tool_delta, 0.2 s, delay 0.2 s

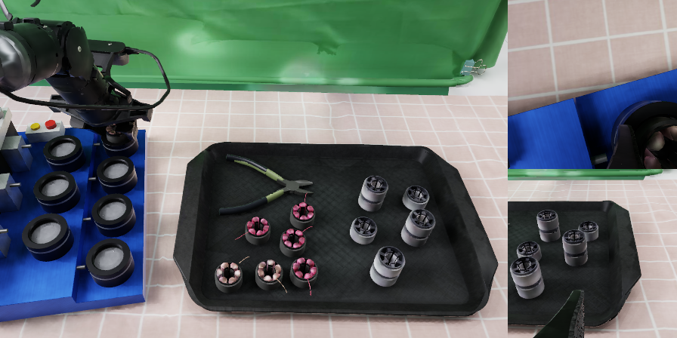R 322 383 158, -2 31 95, 100 0 2, 100. L -206 454 508, 5 91 41, 99 0 -12, 43. Camera 521, 2 73 68, 100 -2 0

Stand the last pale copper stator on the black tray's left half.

R500500500500500500500 L502499493500499500485
